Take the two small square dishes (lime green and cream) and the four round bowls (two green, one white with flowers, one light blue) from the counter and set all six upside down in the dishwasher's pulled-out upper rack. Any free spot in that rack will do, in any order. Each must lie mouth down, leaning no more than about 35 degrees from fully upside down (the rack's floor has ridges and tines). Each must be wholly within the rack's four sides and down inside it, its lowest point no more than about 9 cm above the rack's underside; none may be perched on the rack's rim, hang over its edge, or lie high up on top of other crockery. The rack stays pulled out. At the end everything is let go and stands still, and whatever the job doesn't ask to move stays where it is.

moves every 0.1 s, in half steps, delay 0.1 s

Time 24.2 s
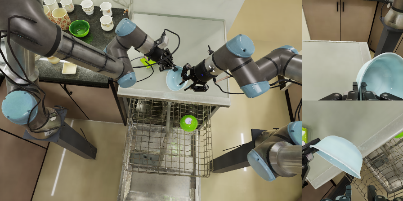C566 R538695353458591505567534434028 L534704381573566482484491402006

R486570520
R485566516
R483562513
R486548509501500502472
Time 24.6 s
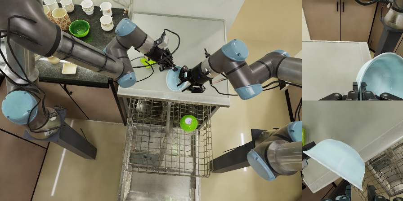C566 R537703356457590505567535435028 L534704381573566482484491402006

R489536504500500500472
R492522501500500500472
R496512500
R497508499500500500480
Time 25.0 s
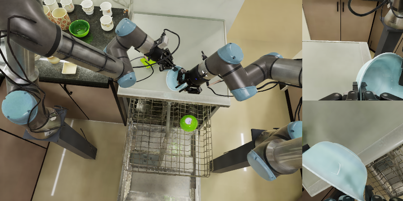C566 R536707356457590504567535435010 L534704381573566482484491402007

R498502501501500502490
R498500501501500502491
R500500500500500500491
R500498500500500500491
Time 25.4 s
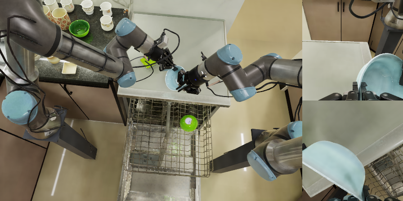C566 R535708357457590505567535435009 L534704382573566482484491402006

hold
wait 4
L499500498498500501526
L499500498498500501526
L496498500501500502526
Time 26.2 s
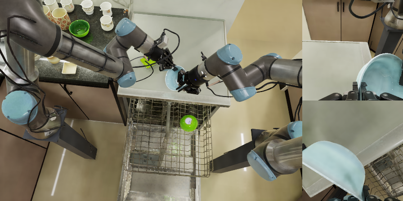C566 R535707356457590505567535435009 L534704381573566482484491402011

L494494500501500502526
R503504501 L483484506500500500516
R505506502 L475476507
R513518495499500498491 L460464513
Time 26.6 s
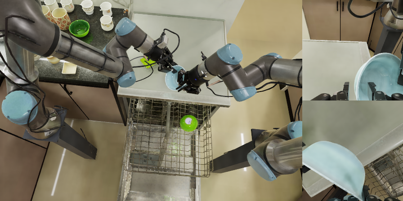C566 R536707357457590505567536435009 L532703381572567481484490402032

R520528486498500494491 L448456520502498499500
R529546459497502486491 L430452535505498502500
R537560434497504480491 L418452548508496505500
R543574394496506467491 L400462575514492510500
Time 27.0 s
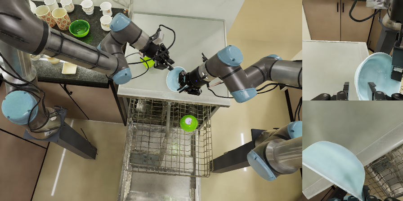C566 R539712353461592505568532434009 L525697384572567483484492402032

R550584361495506459491 L387472597518490513500
R554592338498508449491 L371488622523486517500
R560598325499510442491 L359498641529484521500
R561614329501512435491 L345508649531484525500
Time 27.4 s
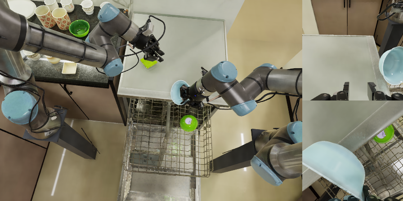C566 R543720338477597504570520432009 L513695395569572491489498401032

R560630338502512431491 L334514653532484528500
R557652356499514425491 L323516647531484531500
R550668374499514423491 L314516641532486533500
R552684388500514421491 L306516632531486535500
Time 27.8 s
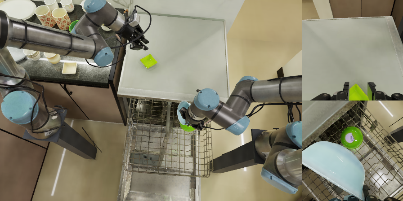C566 R550737319506600504569499428009 L493697413560580505495510401032

R553696398501514418491 L298516622529488536500
R562700406505512419491 L291514609526490539500
R571700411509510417491 L286514601524490540500
R578694419511508417491 L280512586520492542500
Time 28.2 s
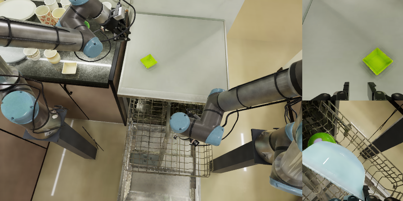C566 R557763305543590503559475424009 L466699429545587518497522403032

R582688428513508416491 L277510577518492542500
R580672440511508417491 L274510563515494544500
R577660449511508417491 L270510553513494544500
R567634462508508426491 L277516544512496543500
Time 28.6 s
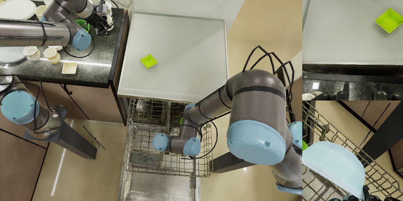C566 R566784298571570505545460420009 L440700437528592525495528404032

R557612470505508434491 L283522538509496541500
R543582479504508449491 L302538537509496535500
R533558485503506463491 L319554537508496531500
R522536490502504476491 L344568540508496527500
